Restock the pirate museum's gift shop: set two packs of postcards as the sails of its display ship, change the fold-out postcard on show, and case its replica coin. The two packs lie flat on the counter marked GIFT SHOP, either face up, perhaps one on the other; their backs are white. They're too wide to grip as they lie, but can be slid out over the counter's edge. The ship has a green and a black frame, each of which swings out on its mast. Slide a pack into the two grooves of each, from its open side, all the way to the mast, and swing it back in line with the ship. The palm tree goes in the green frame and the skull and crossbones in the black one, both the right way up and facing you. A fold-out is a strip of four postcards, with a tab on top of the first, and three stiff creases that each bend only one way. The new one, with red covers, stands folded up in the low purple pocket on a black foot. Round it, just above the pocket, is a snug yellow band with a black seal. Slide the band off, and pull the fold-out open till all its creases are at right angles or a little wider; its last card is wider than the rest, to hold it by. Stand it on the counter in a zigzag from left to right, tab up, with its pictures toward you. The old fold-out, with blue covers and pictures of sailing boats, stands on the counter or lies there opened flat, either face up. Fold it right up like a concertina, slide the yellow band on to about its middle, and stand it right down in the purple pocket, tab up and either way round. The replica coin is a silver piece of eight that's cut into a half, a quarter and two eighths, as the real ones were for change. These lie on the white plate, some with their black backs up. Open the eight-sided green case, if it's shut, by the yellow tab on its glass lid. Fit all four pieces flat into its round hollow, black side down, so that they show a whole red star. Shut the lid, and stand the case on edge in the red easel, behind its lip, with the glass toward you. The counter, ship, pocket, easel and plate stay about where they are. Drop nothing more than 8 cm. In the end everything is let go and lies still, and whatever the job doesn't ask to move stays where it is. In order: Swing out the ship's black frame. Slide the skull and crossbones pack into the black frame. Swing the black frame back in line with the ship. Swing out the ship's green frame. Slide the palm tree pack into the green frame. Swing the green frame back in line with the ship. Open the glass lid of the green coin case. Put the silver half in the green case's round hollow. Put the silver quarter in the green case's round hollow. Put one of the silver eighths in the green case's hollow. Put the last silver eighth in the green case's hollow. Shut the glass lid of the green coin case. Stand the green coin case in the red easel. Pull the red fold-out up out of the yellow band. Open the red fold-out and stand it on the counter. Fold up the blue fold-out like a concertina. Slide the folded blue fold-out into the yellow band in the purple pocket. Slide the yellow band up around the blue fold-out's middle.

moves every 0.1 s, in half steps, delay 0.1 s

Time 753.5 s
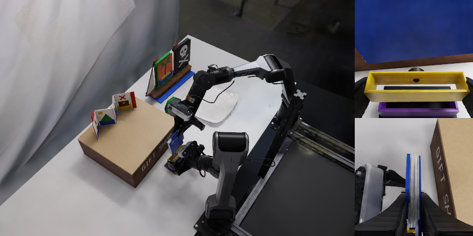C552 R498734411459579454425500566013 L496770411433549556564499577094

L503466503
L504484504
L504494504
L506496505
L503494505
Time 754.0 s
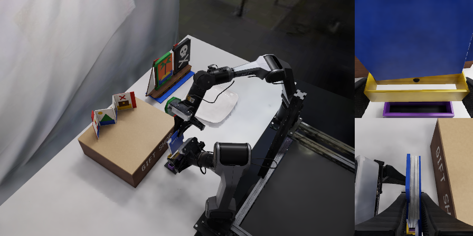C552 R498734411459579454425500566013 L496766411433550555564500577094

L503494505
L503496505
L503498503
hold
hold
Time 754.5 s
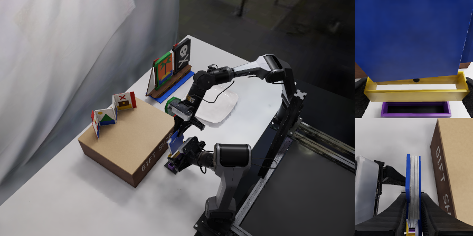C552 R498734411459579454425500566013 L496765412434550556564499576094

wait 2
R499506499
R499512499
R499512499
R497508500
R497510500
R497512500
R497516500
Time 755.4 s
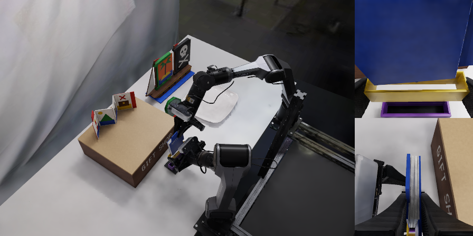C552 R498735411460579453425500566013 L496765412434550556564499576094

R497518500
R497516500
R499512501
R497510497
R494506495
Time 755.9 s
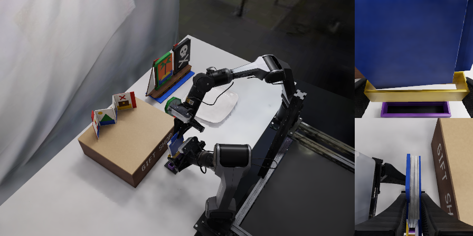C552 R498737411460579453425500566013 L496765412434550556564499576094

R491506492
R488504489
R491500492
R496498496
R496498499
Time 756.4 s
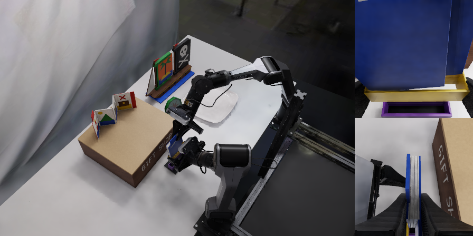C552 R497738410460579453424501565013 L496765412434550556564499577094

hold
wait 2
R500502503496500507490
R503504505492500509490
R505506510489500512490
R508502509488498513490
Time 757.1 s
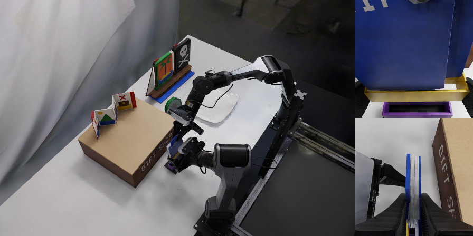C552 R497739410459577452424500565013 L496765411434551555564499577094

R508502512488498513490 L500498503
R508502512487498512490 L500498503
R506500508489500509490
R504500504495500506490
R504504504496500504490
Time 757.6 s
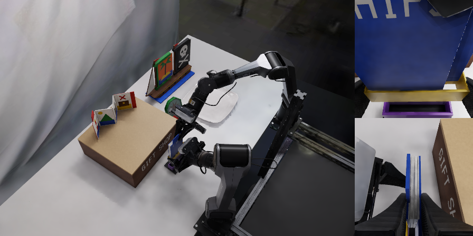C552 R499741412454570446424500565013 L496765411434551555564499577094

R505510507
R506514505
R504518504
R503518505
R503516505
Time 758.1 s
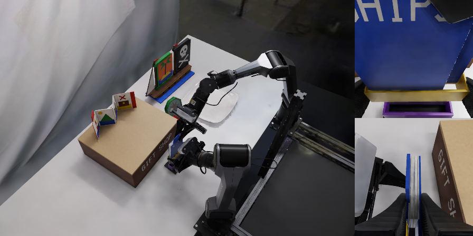C552 R499741412452568444424499565013 L496765411434551555563499577094

R503512505
R503512503
R503512503
R503510503
R503508503
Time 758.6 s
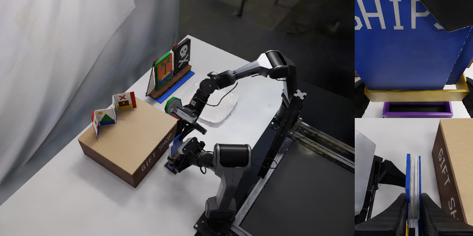C552 R499742412452568444424499565013 L496765411434551555564499577094

R501506501
R503504500
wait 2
R501514501 L499498501501500501500
R500526500 L499498501504500504500
R500534500 L500498500506498505500
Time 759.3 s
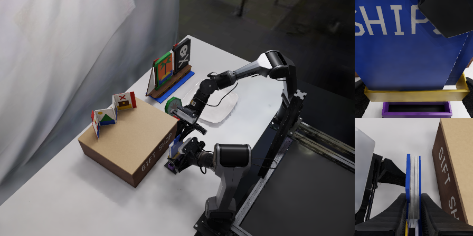C552 R499743412452568445424499565013 L496765411434550556564499577094

R499540499 L499498499506498505500
R499528499
R499526499 L498500496502500504500
R499522499 L500502494502500504500
R499524499 L500502494
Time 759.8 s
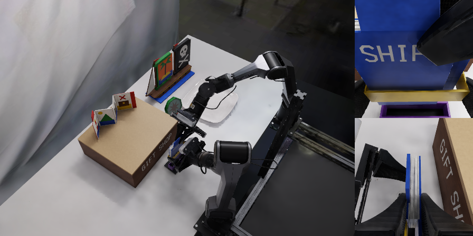C552 R499749413452568445424499565013 L496765412432547557564499577094

R499520499
R499518499501502499490
R499520499
R499522499
R499522499
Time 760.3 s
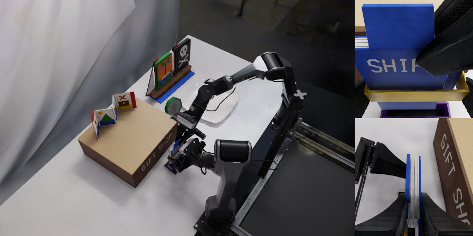C552 R499752413452568445424499565013 L496765412432545557564499577094

R499514499 L500502497
R499508499 L499502499
R499504499
hold
hold
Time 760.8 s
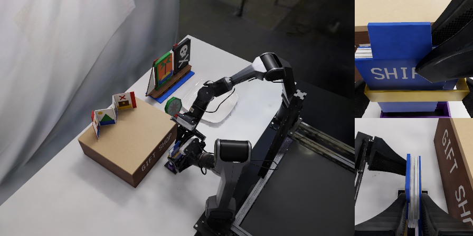C552 R499754413452569445424500565013 L496765412432546558564499577094

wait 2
L499500499501500501514
L499502499501500501507
hold
R499492501 L501504496
R497488500 L501506496
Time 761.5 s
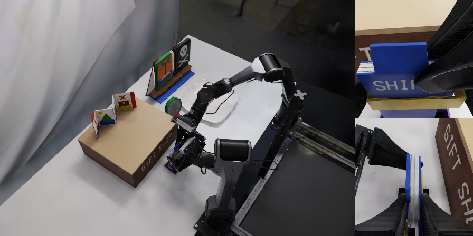C552 R499756413453570445424500565013 L496764412432544558564499576099

R497488500 L501506496
R497488500 L501504496
R497490500 L503504497
R497490500 L515494486
R499490499 L527486476
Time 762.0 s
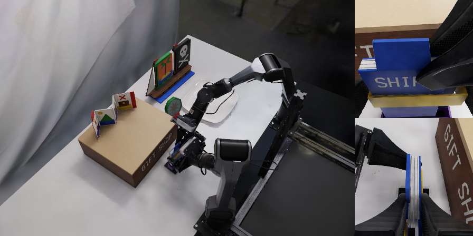C552 R499756413453570445424500565013 L497764412432544559565499576099

R499492499 L532484467497498497500
R499492499 L533488466
R499496501 L524508473494498495500
R500498500 L515524481493498493500
L508528488494498492500
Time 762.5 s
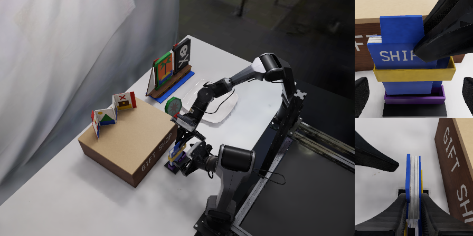C552 R499755413453569445424500565013 L502763407432546557564499577099

L507526493494498492500
R496498496505500494490 L505518494495500493500
R493494493512502489490 L505510497
R495498493511502488490 L504508498
R502510491513500485490 L504506498
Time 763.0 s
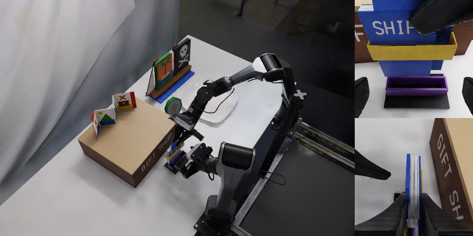C552 R497752412452570448425497566013 L503766405433549556564499577099

R502518491516500482490 L504506498
R501518490517500481490 L503504500
R501518496515500484490
R503520500508500488490
R506522503505500491490
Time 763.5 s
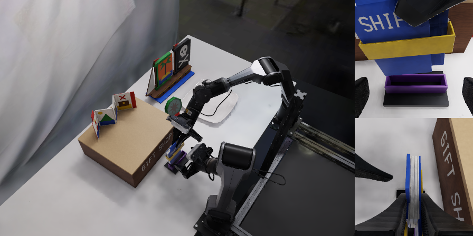C552 R496751410458578454425498566013 L504767405434550556564499577099

R504522501503500494490
R503520503
R503518503
R503516503
R501510501
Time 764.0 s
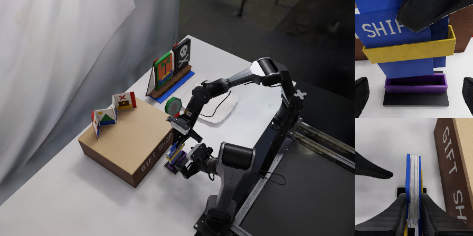C552 R497752410459580455424498565013 L504767405434550556564499577099

R503506500
R503504500
hold
hold
L494504492
R503504500 L489510488
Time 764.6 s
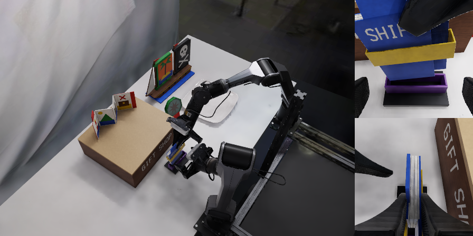C552 R497753410460580455424499565013 L504767405434550556564499577099

R504504498 L489512485
L491508489
R500496497 L491504489
R497494497 L488504489
R496494499 L485506487
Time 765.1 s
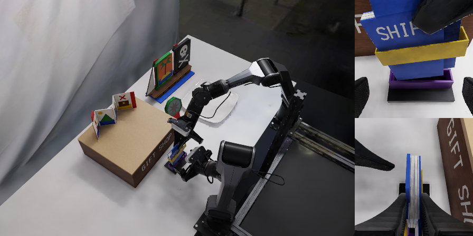C552 R498755410461581456424500565013 L503769403435552556565499576099

R496494499 L485504487
R497494500 L488502489
R499494499 L491498495
R499496499 L494496497
R500496500 L494496497
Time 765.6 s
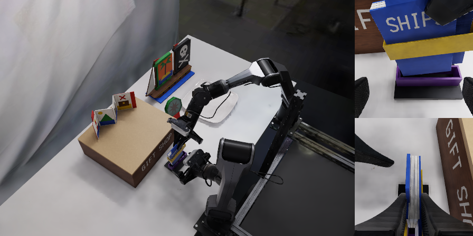C552 R497754410461581456425499566013 L501771401435552556565499576099

L494496497
L494496497
L496496499
L497496500
hold
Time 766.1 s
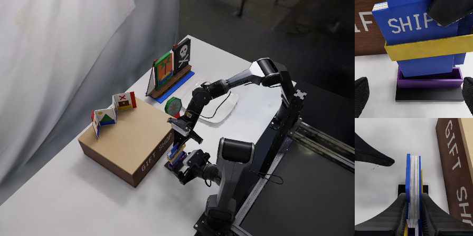C552 R497754410460580456425499566013 L501770401434551556564499576099

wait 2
R499506499
R499512499
R497516500
R497520500
R497518500
R499516499
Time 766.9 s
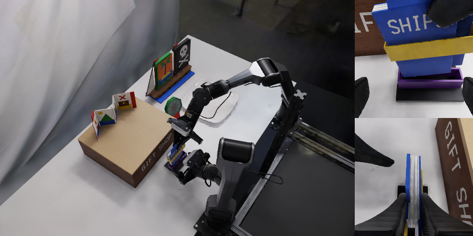C552 R497754410459580455425498566013 L501770401434551556564499577099

R494518495
R492518491
R492516491
R494512495
R496510496
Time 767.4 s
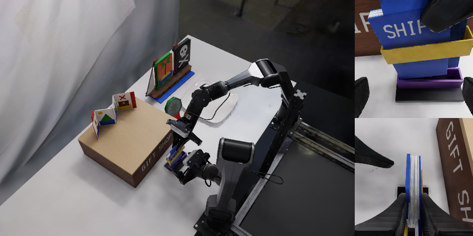C552 R496756409460580455424499565013 L501770401434551556564499576099

R497510497
R497510497
R497510497
R499508499
R500506500
R500506500
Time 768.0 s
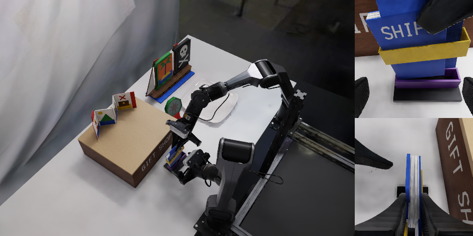C552 R496756409460580455425499566013 L501770401434550556564499576099

hold
hold
hold
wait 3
R504502504495500503490
R506504508492500506490
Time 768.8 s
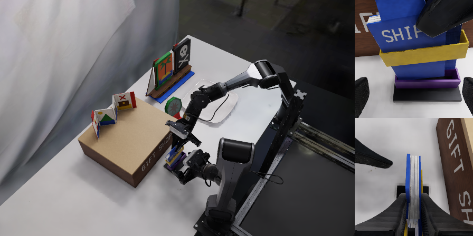C552 R496757409460580455424499566013 L501770401434550556564499576099

R508506509486500509490
R508500512484502512490
R508498512482502514490
R508498512484502512490
R506498511485502511490
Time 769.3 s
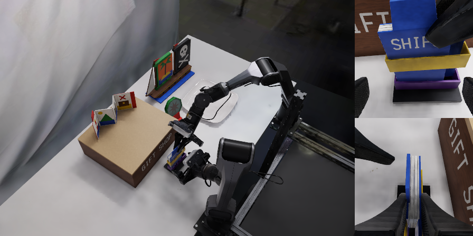C552 R498760410456574449424500565013 L501770401434550556564499576099

R508500509486502509490
R505502507491502508490
R503504505493502505490
R502500504
R502498504
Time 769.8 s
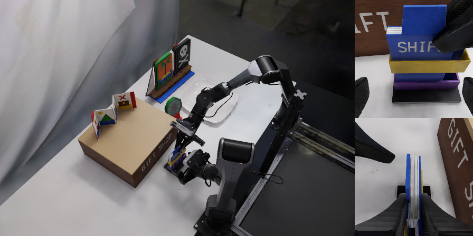C552 R499761411453568444424500565013 L501770401434550556564499576099

R500498506
R500498506
R500498506
R500498506
R500496506
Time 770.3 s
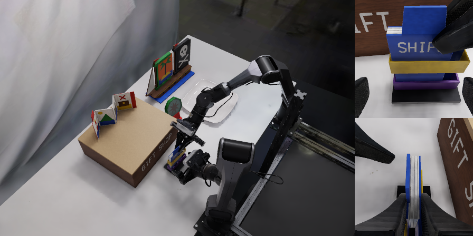C552 R499762411452568444424500565013 L501770401434550556564499576099

R499496504
R499496504
R499496501
R499496501
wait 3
R500502500
R500504500
R500504500
R500504500
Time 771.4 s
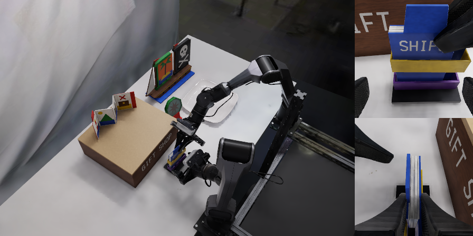C552 R499762412452567444425501566013 L501770401434550556564499576099

R500504500501500499506
R500504500
hold
hold
hold
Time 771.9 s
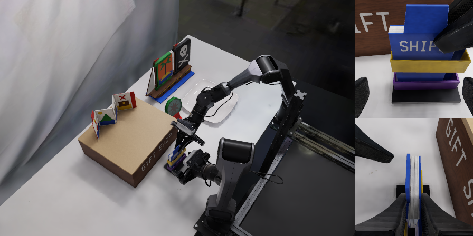C552 R499762412452567444425501566013 L501770401434550556564499576099

R500502500500500500514
R500502500500500500514
R501502499500500500508
hold
hold
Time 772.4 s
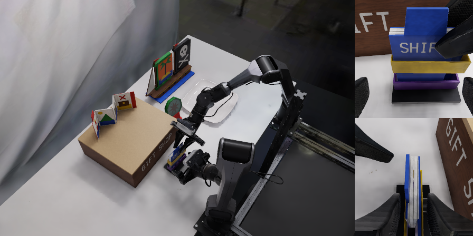C552 R499762412452567444425501566026 L501770401434550556564499576099

hold
R501502499500500500507
R501502499500500500507
hold
hold
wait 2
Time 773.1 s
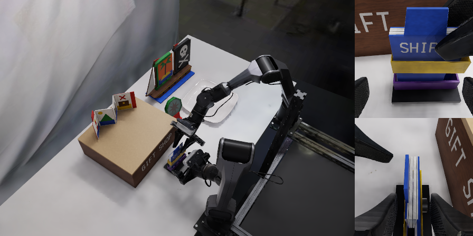C552 R499762412451567444425501566033 L501770401434550556564499576099

R506492505
R509482511
R515468516
R517456526
R524448533
R532444536
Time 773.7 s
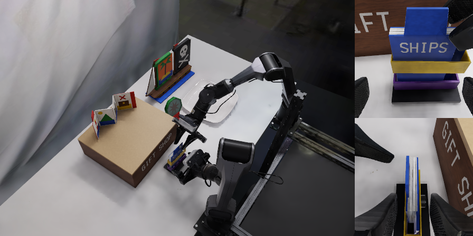C552 R501757414450567445425500567033 L501770401434550556564499576099

R536438540
R539434543
R529456531
R517480517
R509496508
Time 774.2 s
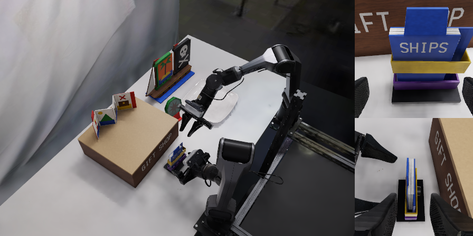C552 R506745421450566445425499567033 L501770401434550556564499576099

R507500504
R504500504
R504500504
R504498504
hold
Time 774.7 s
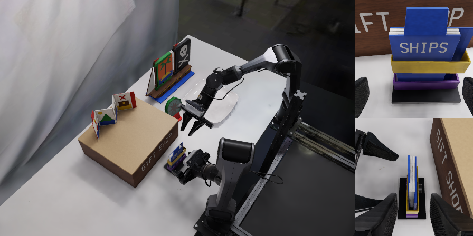C552 R507745422451567445425500566033 L501770401434550556564499576099

hold
hold
hold
hold
hold
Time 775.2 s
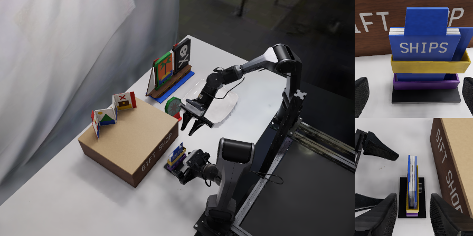C552 R507745422451567445425500566033 L501770401434550556564499576099

hold
hold
hold
hold
hold
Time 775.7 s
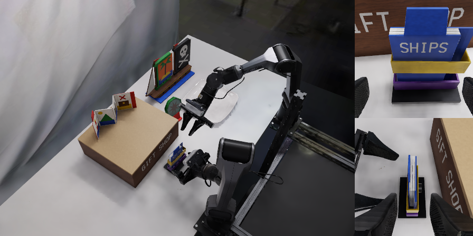C552 R507745422451567445425500566033 L501770401434550556564499576099

hold
hold
hold
hold
hold
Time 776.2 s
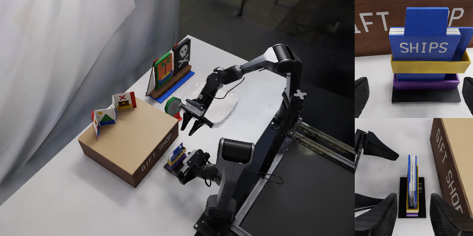C552 R507745422451567445425500566033 L501770401434550556564499576099

done
